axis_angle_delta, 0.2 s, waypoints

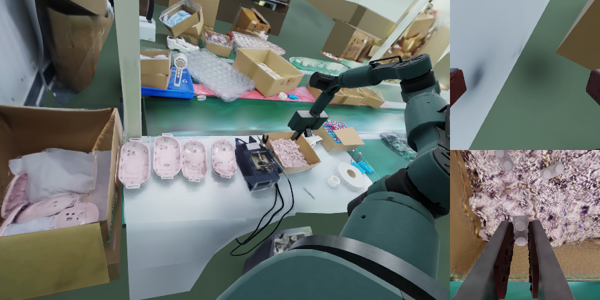R 425 -873 76, 1 -1 -100, 43 90 0, 9. L 512 396 -186, 55 -1 -84, -2 -100 0, 86. Base. Head -47 55. Camera 290 -38 641, 32 -62 -71, -68 -68 28

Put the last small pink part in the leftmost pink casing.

right position: 0.0 0.1 1.3; rotation: -0.44 -0.73 0.53 0.1; gripper: 0.0
left position: 0.0 0.0 0.0; rotation: 0.05 0.05 -1.00 0.1
base: 0.0 0.0 0.0
head: 0.1 0.0
